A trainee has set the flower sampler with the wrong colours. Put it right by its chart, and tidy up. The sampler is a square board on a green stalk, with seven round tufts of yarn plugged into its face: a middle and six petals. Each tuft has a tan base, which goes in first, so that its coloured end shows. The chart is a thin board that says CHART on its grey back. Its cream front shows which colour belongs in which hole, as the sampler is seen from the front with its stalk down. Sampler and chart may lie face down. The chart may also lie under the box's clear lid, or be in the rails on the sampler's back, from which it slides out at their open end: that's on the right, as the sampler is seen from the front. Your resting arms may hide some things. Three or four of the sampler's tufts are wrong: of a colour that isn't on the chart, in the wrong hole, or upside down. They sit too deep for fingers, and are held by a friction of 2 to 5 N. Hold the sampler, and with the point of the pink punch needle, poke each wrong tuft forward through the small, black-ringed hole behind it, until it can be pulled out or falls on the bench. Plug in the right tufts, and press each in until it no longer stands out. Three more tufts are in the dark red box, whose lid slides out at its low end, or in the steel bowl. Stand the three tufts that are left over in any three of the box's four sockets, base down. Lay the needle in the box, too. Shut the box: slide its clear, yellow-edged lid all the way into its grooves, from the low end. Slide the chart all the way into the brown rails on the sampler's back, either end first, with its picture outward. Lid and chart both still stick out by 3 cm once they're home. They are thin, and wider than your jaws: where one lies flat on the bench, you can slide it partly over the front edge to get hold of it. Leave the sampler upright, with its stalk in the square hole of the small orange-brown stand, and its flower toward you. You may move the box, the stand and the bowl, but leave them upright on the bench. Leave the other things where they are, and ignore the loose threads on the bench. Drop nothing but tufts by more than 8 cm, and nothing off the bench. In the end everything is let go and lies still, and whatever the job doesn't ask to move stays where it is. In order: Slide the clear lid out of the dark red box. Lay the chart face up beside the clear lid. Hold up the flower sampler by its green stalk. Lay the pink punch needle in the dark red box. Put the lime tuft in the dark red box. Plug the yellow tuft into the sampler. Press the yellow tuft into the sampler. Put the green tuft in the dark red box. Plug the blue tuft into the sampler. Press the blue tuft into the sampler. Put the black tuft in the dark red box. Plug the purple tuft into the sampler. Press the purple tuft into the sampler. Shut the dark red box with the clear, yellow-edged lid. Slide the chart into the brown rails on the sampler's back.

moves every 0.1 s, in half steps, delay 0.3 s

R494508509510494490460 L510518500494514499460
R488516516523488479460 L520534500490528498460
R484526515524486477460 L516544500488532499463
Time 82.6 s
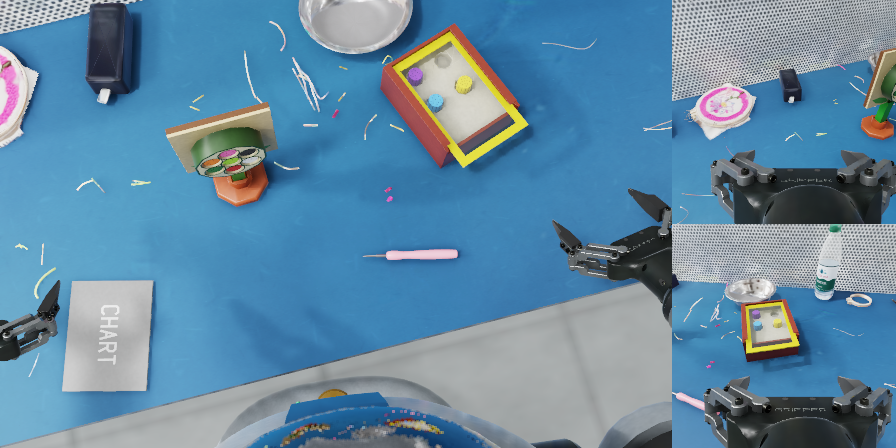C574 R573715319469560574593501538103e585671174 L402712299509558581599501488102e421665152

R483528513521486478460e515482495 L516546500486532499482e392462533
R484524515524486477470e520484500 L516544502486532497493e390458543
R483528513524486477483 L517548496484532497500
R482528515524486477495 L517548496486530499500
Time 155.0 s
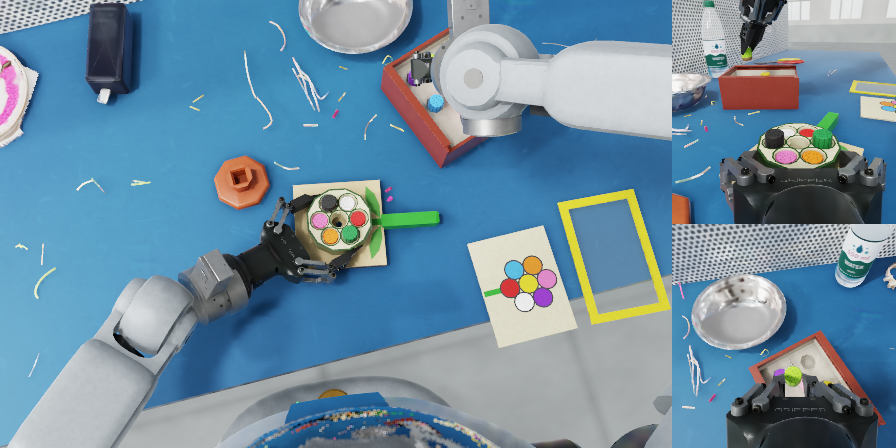C574 R531728374497587550600500505021e609623306 L501749324579533552555500416090e399697210

R513530517500508500490
R509524514500506500490
R506518511500504500490
R506516510500504500490
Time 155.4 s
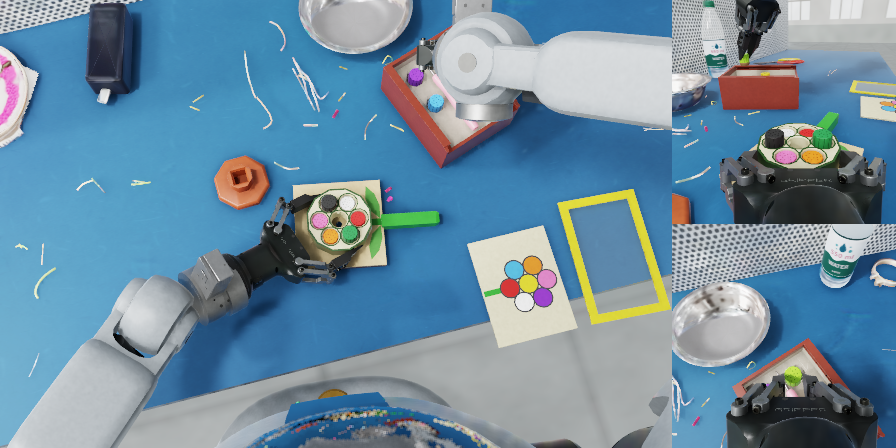C574 R534732379502586550600499498021e607625307 L501749324579533552555500416090e399697210

R505514507
R503512505498504502490
R503512505
R503510507
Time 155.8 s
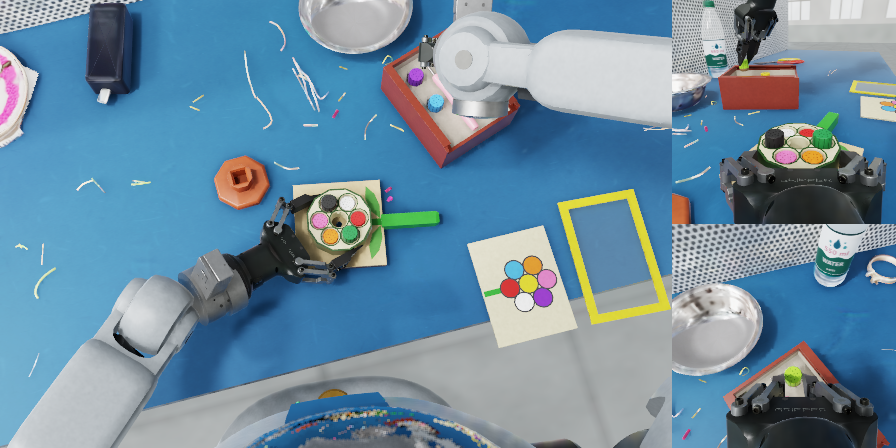C574 R536735381503586550600499495021e606627308 L501749324579533552555500416090e399697210

R503510505500502500490
R502506502
hold
hold
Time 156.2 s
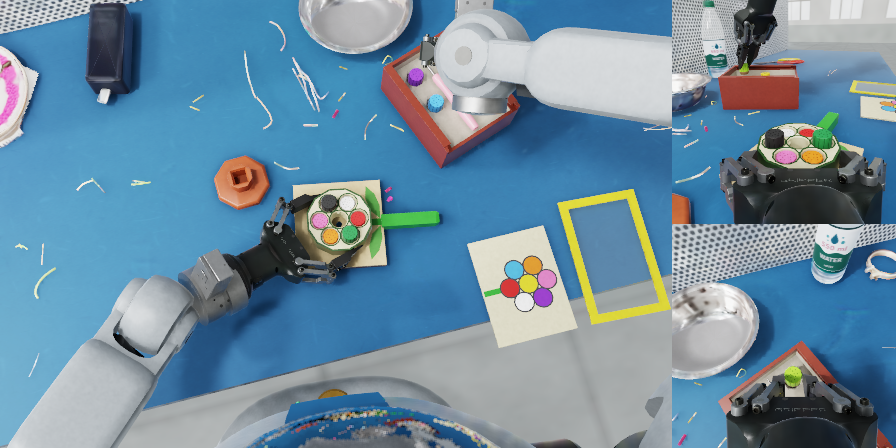C574 R537737382504587549600500493021e605628309 L501749324579533552555500416090e399697210

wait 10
R500506502
R501512504
R500510502
hold
R500512498
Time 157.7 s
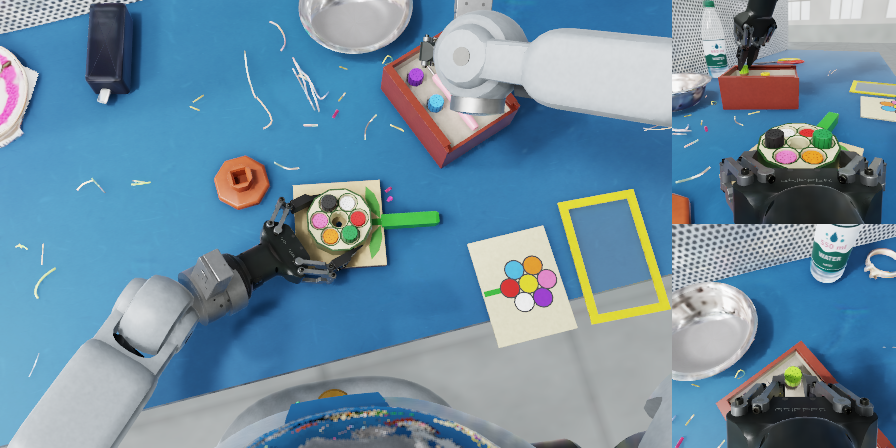C574 R537738383504587549600499492021e605629309 L501749324579533552555500416090e399697210

R500524500
R500520498
R500508498
R500500500502500500514
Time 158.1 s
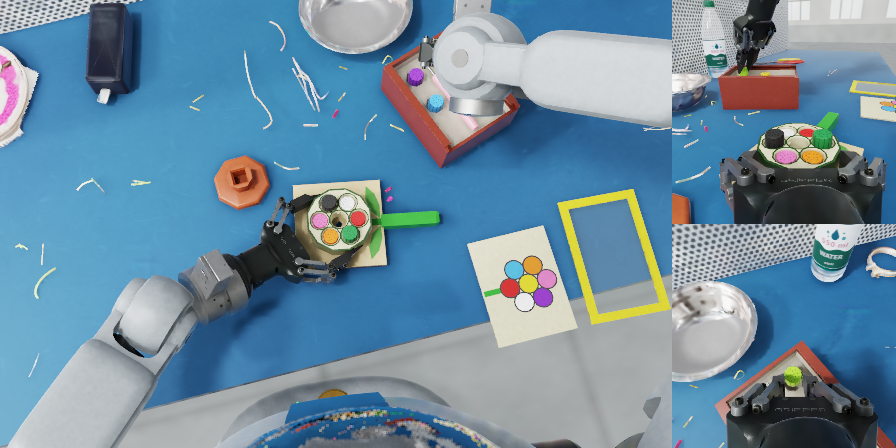C574 R537740383504587550600500492021e604630310 L501749324579533552555500416090e399697210

R500500500500500500507
R500502498500500500505
hold
R500468498
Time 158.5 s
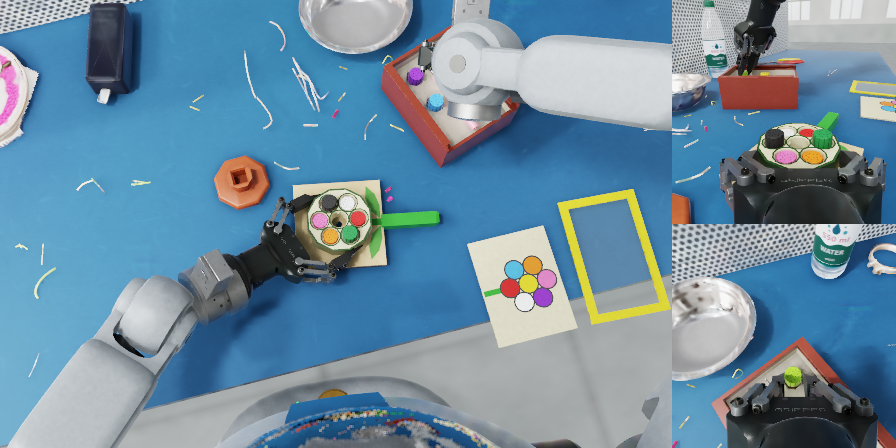C574 R537742383504587550600499492025e604631310 L501749324579533552555500416090e399697210

R501436496
R506430491502516500500
R513448480502530500500
R511484470500530502500
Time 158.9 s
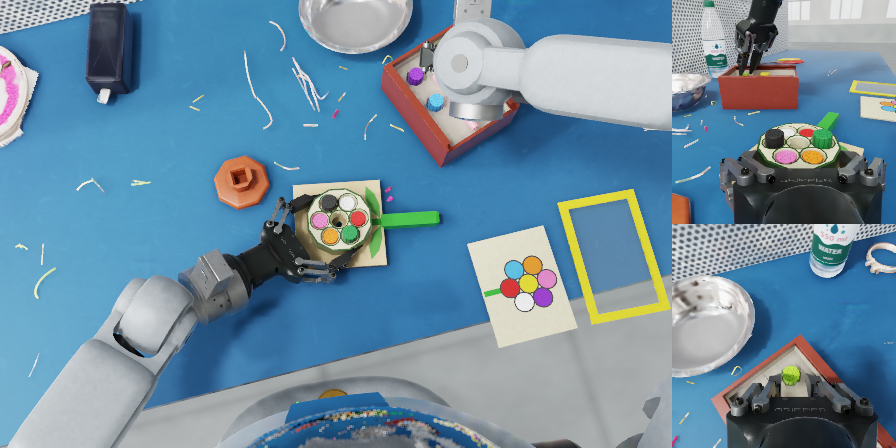C574 R537739382505587549600499492028e604630309 L501749324579533552555500416090e399697210

R510504475500526502500
R510516475500522500500
R503510484500512500500
R501508486498510500500
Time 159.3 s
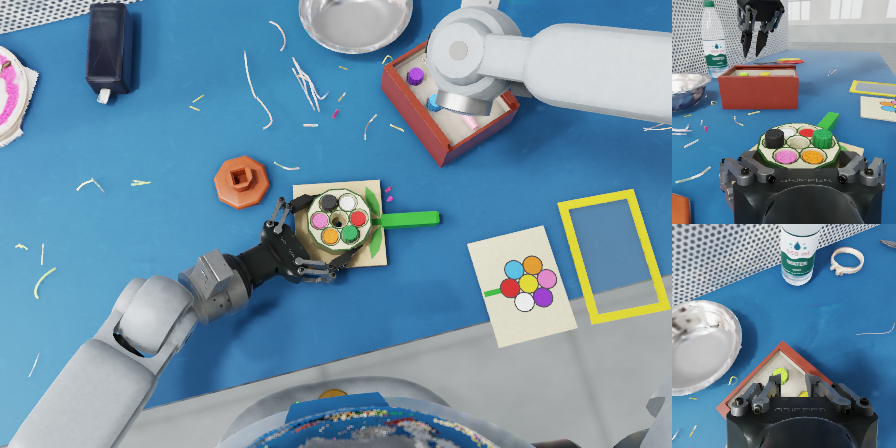C574 R541731379514587548596500472028e606627309 L501749324579533552555500416090e399697210

R505506489500512500500
R503510488500510500500
R505508489500510500500
R503508488500510500500e490494508
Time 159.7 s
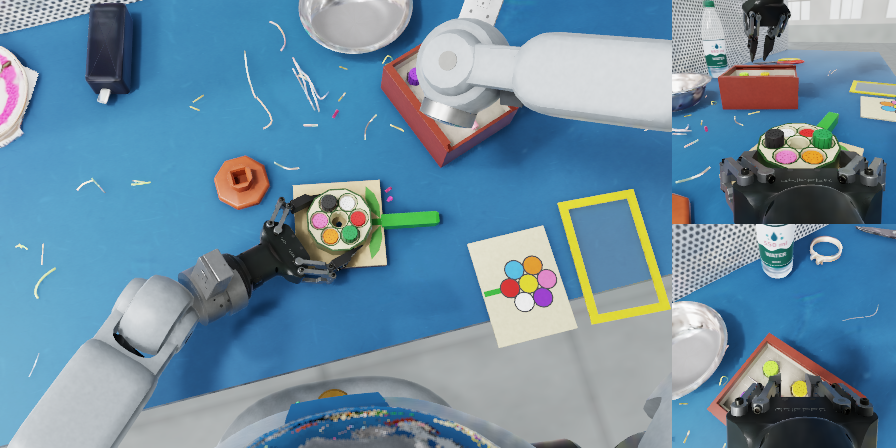C574 R542733375519587546593500462028e604629310 L501749324579533552555500416090e399697210

R504506491500510500500e490492508
R504504493500508500500
R503502497
hold
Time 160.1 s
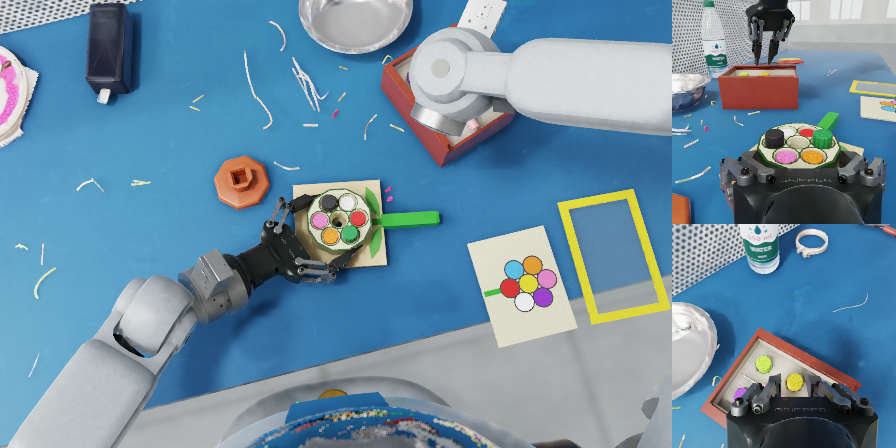C574 R543735373523587544589500455028e603630310 L501749324579533552555500416090e399697210

hold
hold
hold
hold
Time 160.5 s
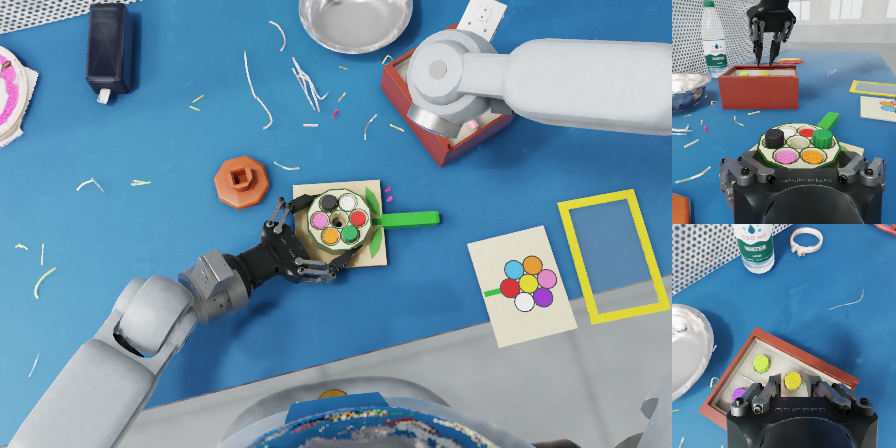C574 R544736372524587544588500453028e602630311 L501749324579533552555500416090e399697210

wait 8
R500512500
R500526500
R500534500
R502534498
R502520500
R502508500
R500500502500500500472
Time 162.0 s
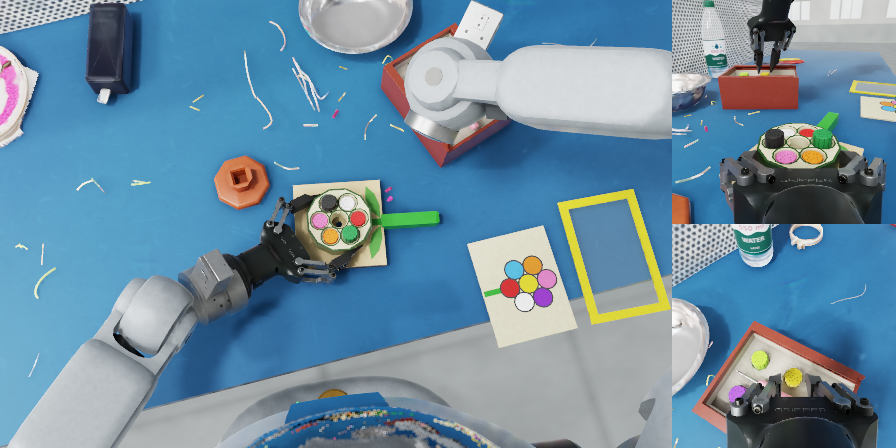C574 R544741372524587544588500452028e601632311 L501749324579533552555500416090e399697210

R500500502500500500472
R500500502500500500481
R500500500500500500481
R500482500500500500481
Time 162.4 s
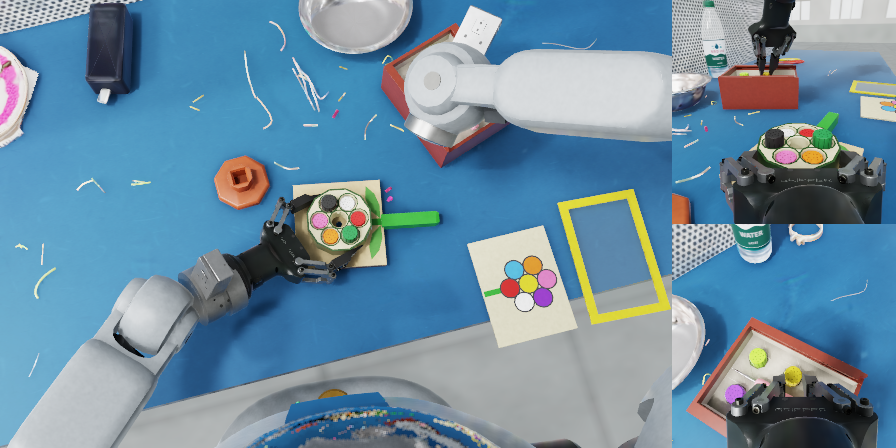C574 R544742372524587543588500452020e601633312 L501749324579533552555500416090e399697210

R498466500
R493438496502496500490
R488420491502490500490
R473420476500478500490
R459428462500468500490e522446484
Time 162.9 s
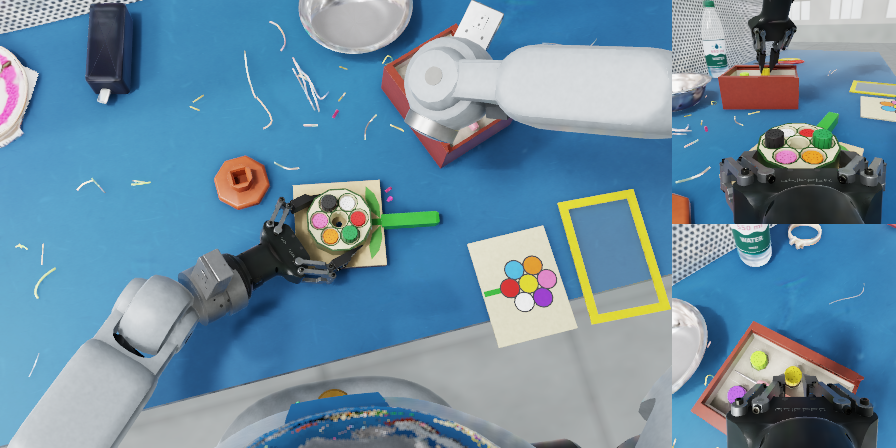C574 R544738372524587543588499453020e602631311 L501749324579533552555500416090e399697210

R453456453502462500490e518456485
R455478453502462500490
R458500448498462500490
R457506452500462500490
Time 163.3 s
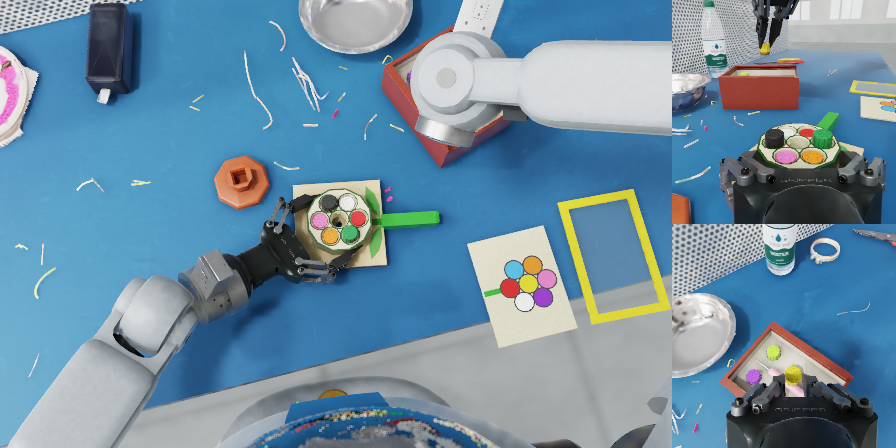C574 R537724366516587547595499469020e606623309 L501749324579533552555500416090e399697210

R460512450500464500490
R458514448498464500490
R458512450498462500490
R457512452500462500490
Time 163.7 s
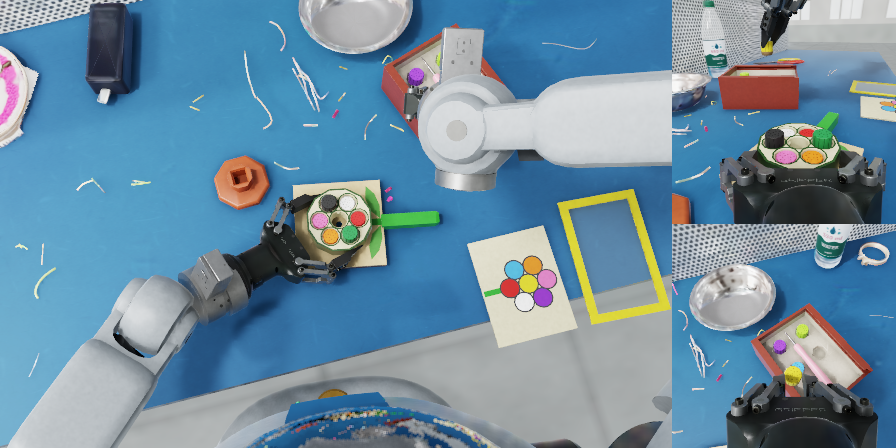C574 R528724357503586550600499496020e608620307 L501749324579533552555500416090e399697210

R459512452500464500490
R458514450498464500490
R458514450498464500490
R457512452500464500490
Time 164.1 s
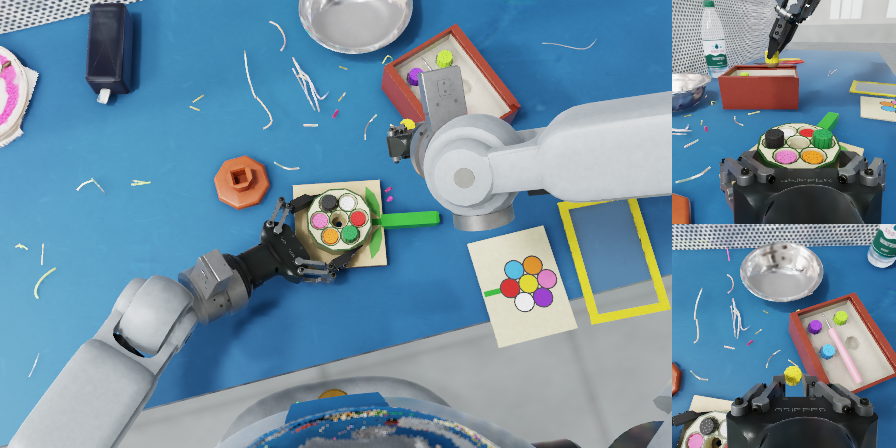C574 R519727347489586549597499524020e608620306 L501749324579533552555500416090e399697210

R457512452500462500490
R458514450500462500490
R461518454500466500490
R466520458498470500490
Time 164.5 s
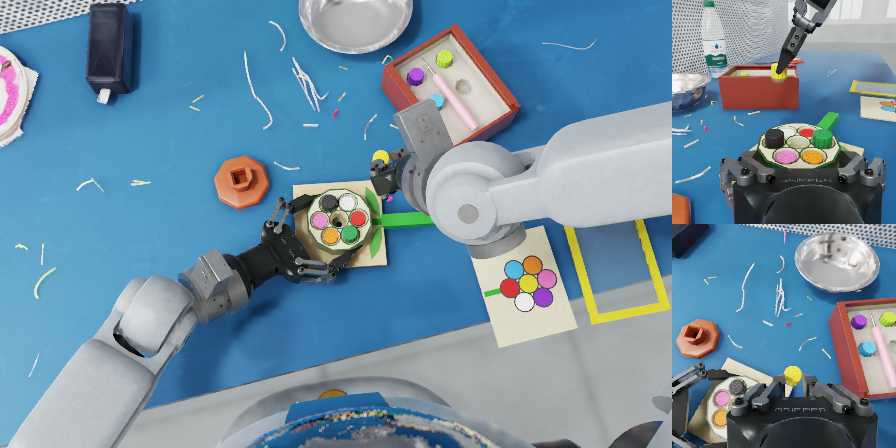C574 R510730337476587544587499549020e607619307 L501749324579533552555500416090e399697210

R476518468498478500490
R482518480500484500490
R485520482500486498490
R489520483498488498490
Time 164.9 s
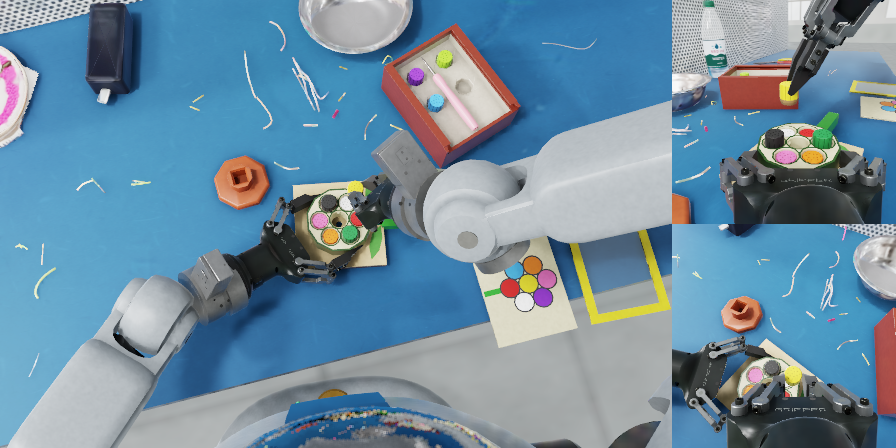C574 R502733328466587537573500568020e604620309 L501749324579533552555500416090e399697210

R490514488500492500490
R493512492500494500490
R494510490500494500490
R495508495500494500490
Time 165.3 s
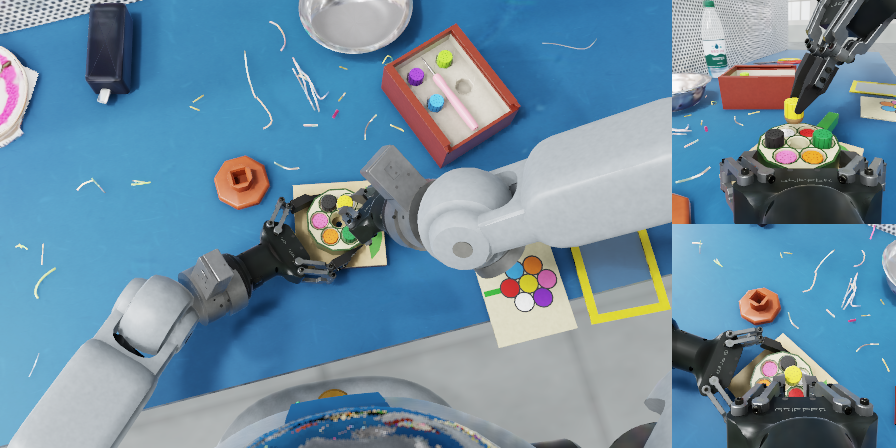C574 R499736325463587533566500575020e602621311 L501749324579533552555500416090e399697210

R496510491500494500490
R495510493500494498490
R495508493
R498504500
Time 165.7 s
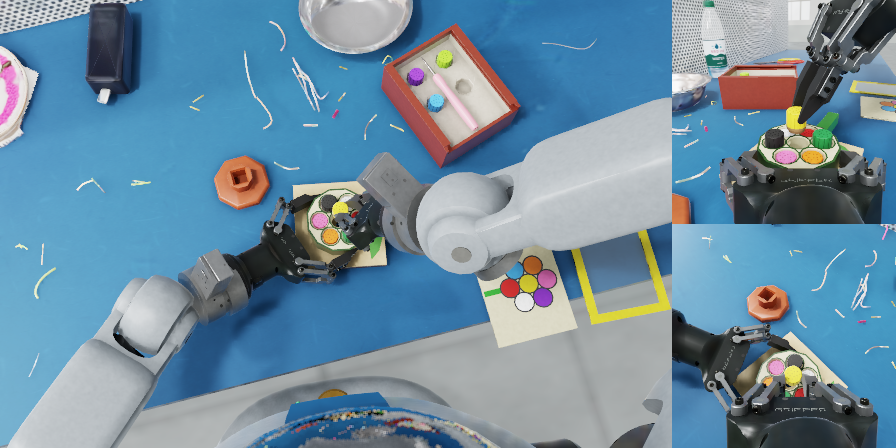C574 R497738323461586532563500578020e601621312 L501749324579533552555500416090e399697210

hold
hold
hold
hold
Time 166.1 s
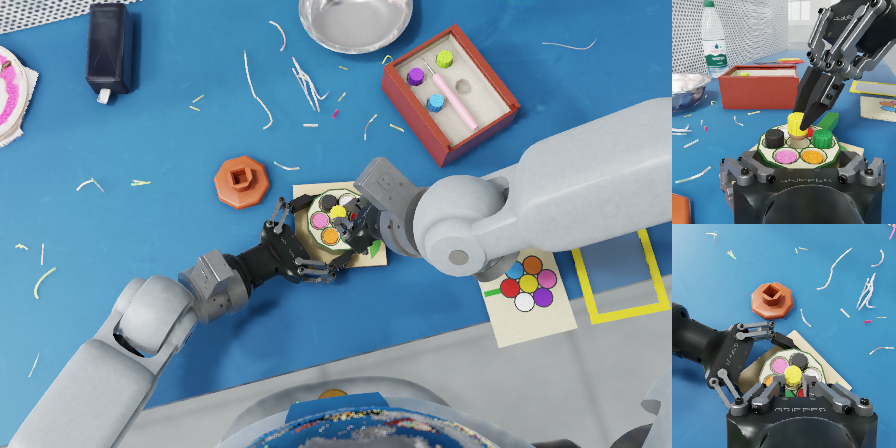C574 R497739322461587531561499579020e600622313 L501749324579533552555500416090e399697210

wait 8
R502504498
R502506498
R502504500
hold
R500508502
R500514500
R500512498
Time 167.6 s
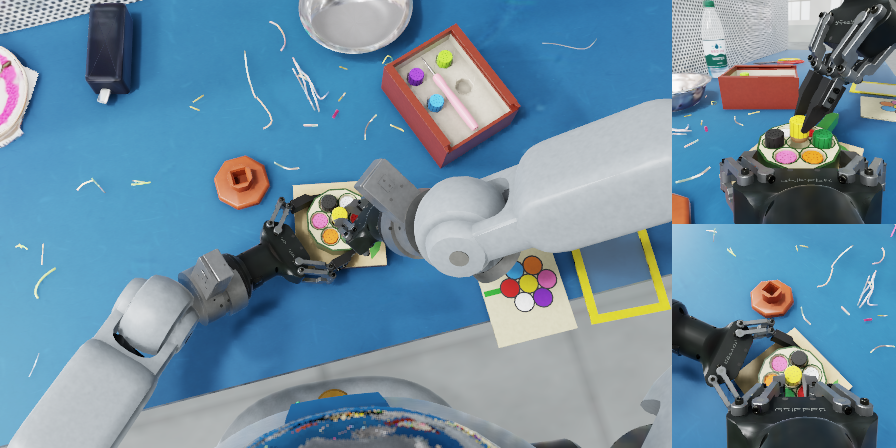C574 R497740322461587531561499579020e600622313 L501749324579533552555500416090e399697210

R500510500
R500510502
R500510500
R502512500
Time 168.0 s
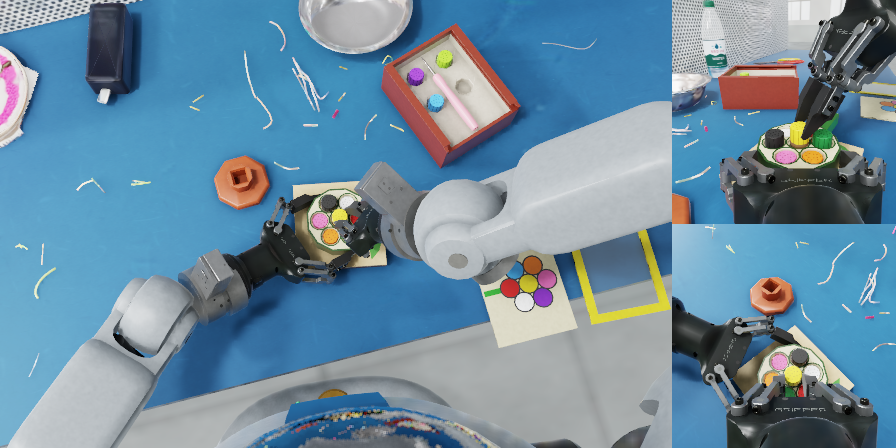C574 R497742322461587531561499579020e599623313 L501749324579533552555500416090e399697210

R502514500
R502514500
R500508500
R500504498
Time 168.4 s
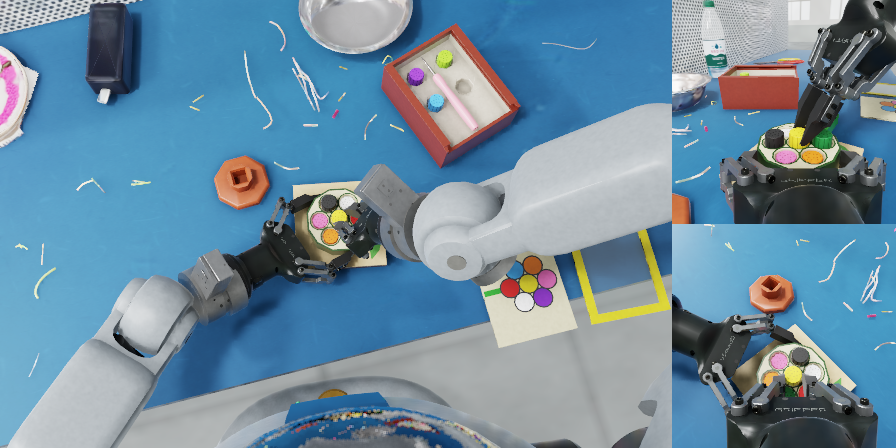C574 R497744322461587531561499579020e598625314 L501749324579533552555500416090e399697210

R502504500
R502504500
R502504498
R502504498
R502504500
R502504500
R502504498
R502504498
R502504500
R502504500
R502504498
R502502498500500500514
R502498498500500500511
R502498498498500500509
R503502497498500500506
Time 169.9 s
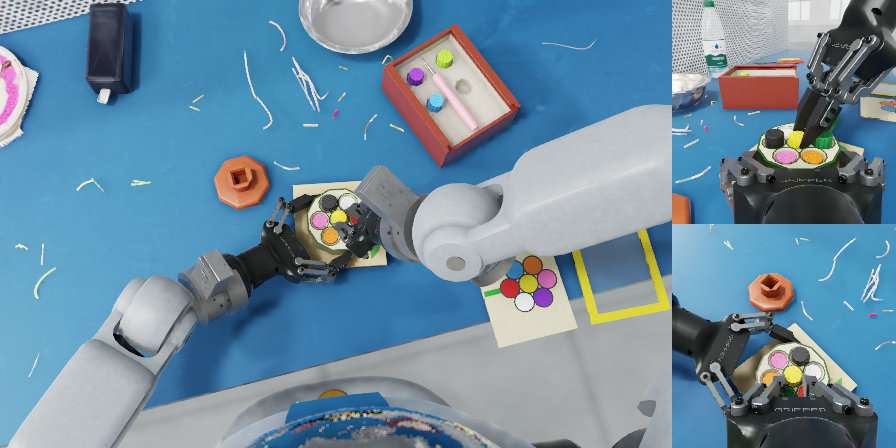C574 R497745322461587531561499579021e598625314 L501749324579533552555500416090e399697210

R499486494
R499468494
R497472497
R497484505
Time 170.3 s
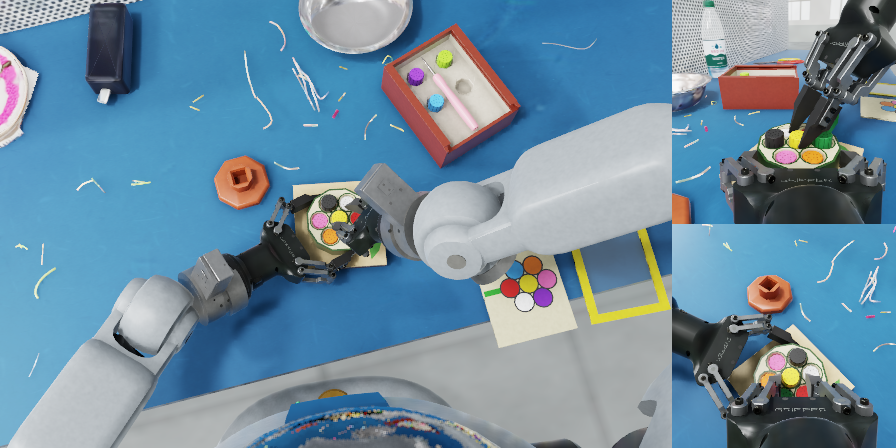C574 R497744323461587531561499579029e598625314 L501749324579533552555500416090e399697210

R500496502500502500470
R500496502500502500470
R500496502500500500482
hold
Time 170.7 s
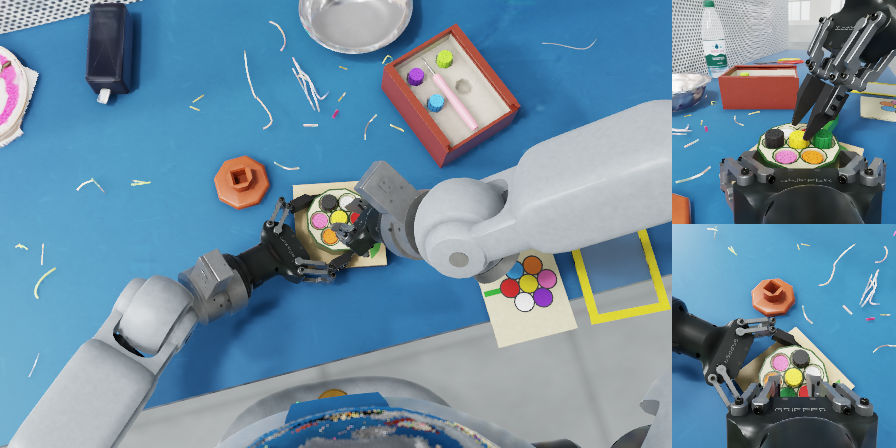C574 R497741322461587530561500579024e599623313 L501749324579533552555500416090e399697210

R500508502
R500518500
R500522498
R500514498
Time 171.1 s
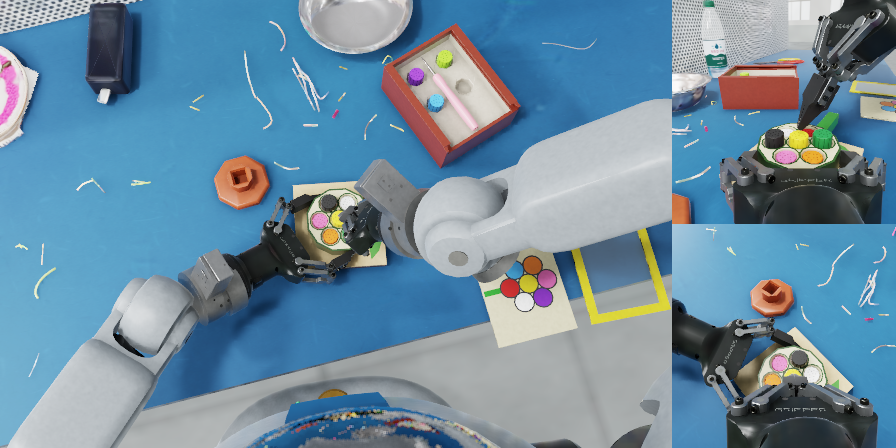C574 R497741322461587531561499579000e599623313 L501749324579533552555500416090e399697210

R502512500
R502514500
R502516498
R500516498
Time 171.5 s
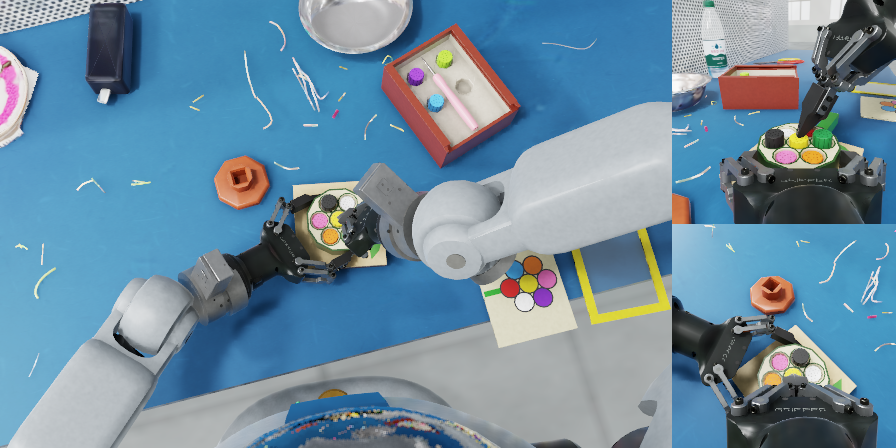C574 R497743322461587531561499579000e598624314 L501749324579533552555500416090e399697210

R502516498
R502512498
R505512497
R505512497
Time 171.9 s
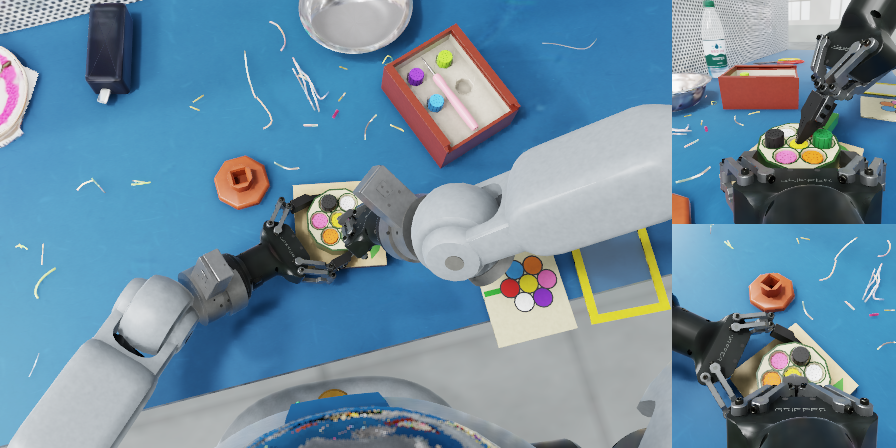C574 R496745323461587531561499579000e598626314 L501749324579533552555500416090e399697210

R507510495
R507510495
R507510495
R507510495
R507512495
R507512495
R507510495
R507510495
R507510495
R507510495
R507510495
R507484495
R507456495
R505438495500490500531
R503434495502480502531
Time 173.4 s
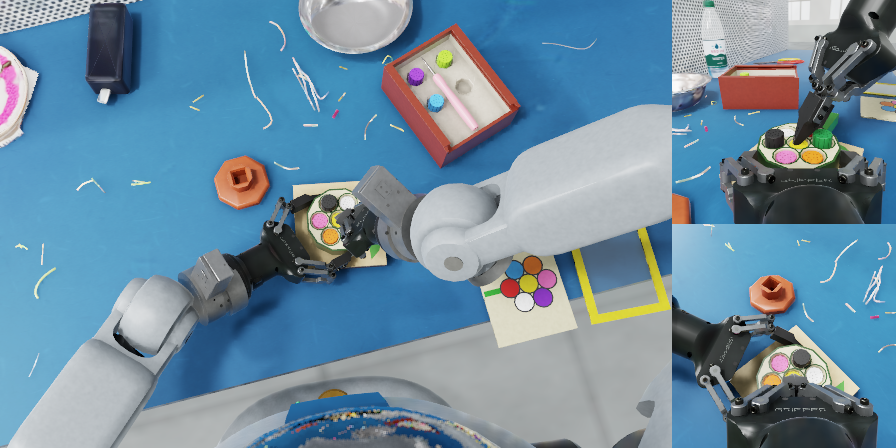C574 R496745322460587531561499579000e598625314 L501749324579533552555500416090e399697210

R508464493502472500524
R510494490502468500507
R516512491500472498500
R517512498500478498500
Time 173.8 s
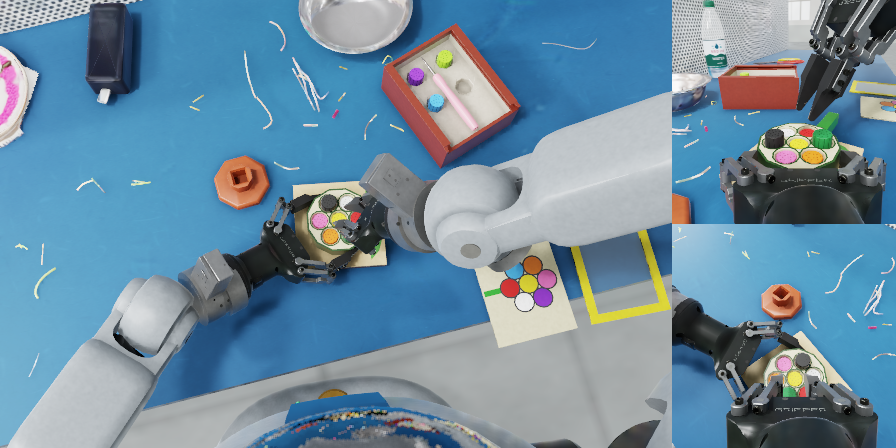C574 R497735320457587526552500586027e602617311 L501749324579533552555500416090e399697210

R511510498500480498500
R508508502500490498500
R508506502500490500500
R507508495500484500500
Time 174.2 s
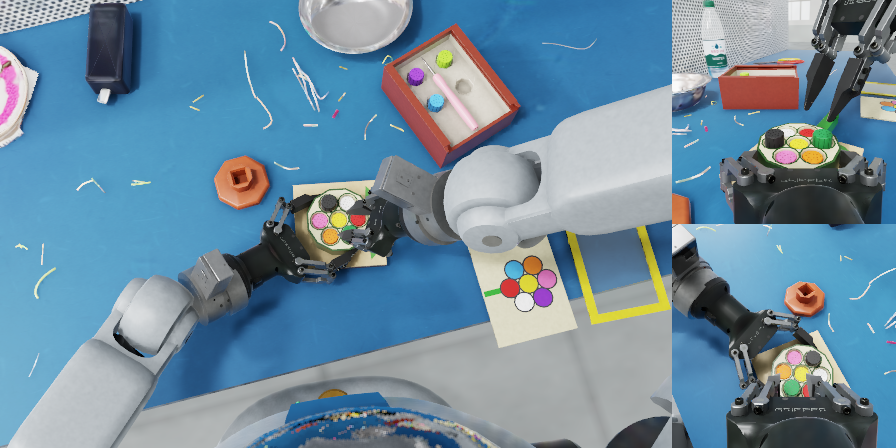C574 R498736317453587517533500594031e604613309 L501749324579533552555500416090e399697210

R510510500500484498500
R506508499500486498500
R503504503500494500500
R501502504
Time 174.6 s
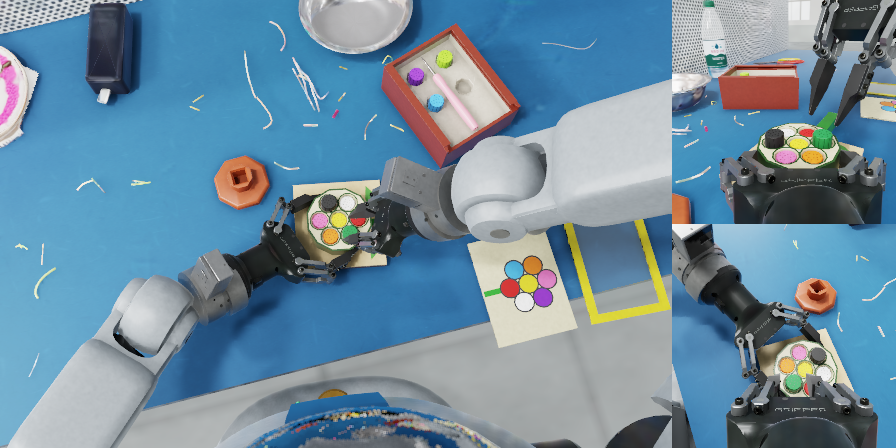C574 R500737316451587511523500597031e604612309 L501749324579533552555500416090e399697210

R501500504
hold
hold
hold
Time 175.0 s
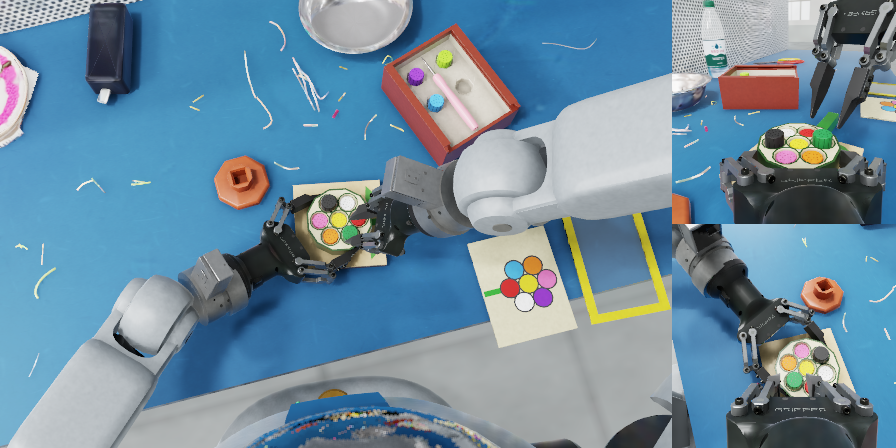C574 R500738316451587509519500598031e603611310 L501749324579533552555500416090e399697210

R502512502
R502526502
R502534498
R502534498
R500520498
R500508498
R500502498500500500470
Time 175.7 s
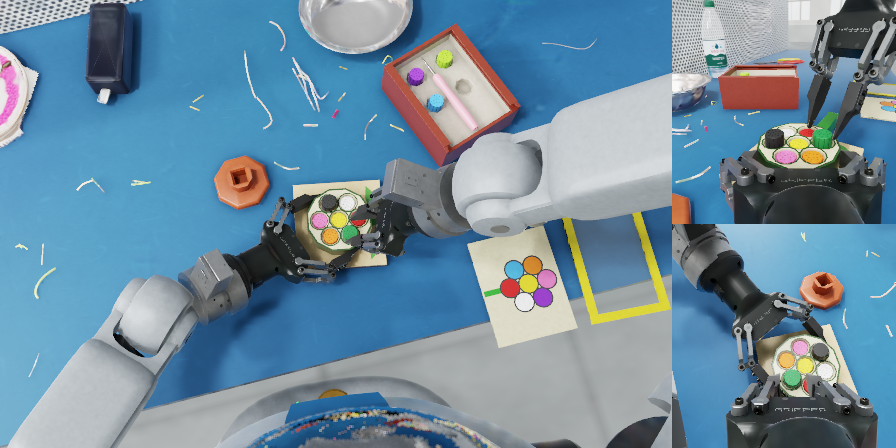C574 R500742317451587509519500598031e602613311 L501749324579533552555500416090e399697210

R500502498500500500470
R500502500500500500480
R500502500500500500480
R500484500500500500480
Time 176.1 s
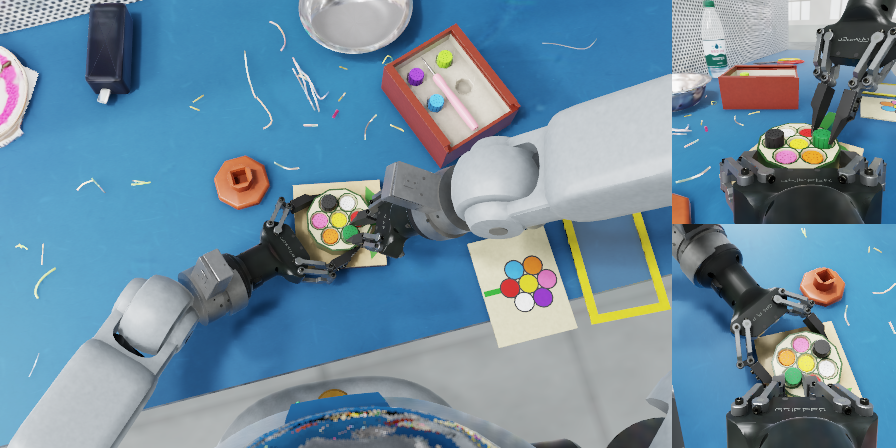C574 R500744317451587509519500598021e601614311 L501749324579533552555500416090e399697210

R500466500
R508438512500494500490
R517420524502490500490
R530438550504486501490
R539464554502482500490
